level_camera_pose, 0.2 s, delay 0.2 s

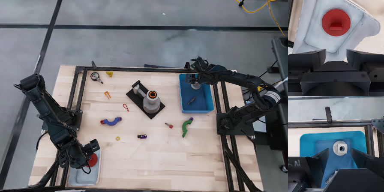R 339 950 547, 2 91 41, 100 0 -5, 56. L -282 922 84, 14 94 -30, 88 1 47, 38. Camera 1031, 1 91 42, 100 -1 0
R585738387502591541600500495056 L429730271514594470588501547038

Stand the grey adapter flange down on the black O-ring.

R586738387503591542600498496055 L429731271514595471588501547038
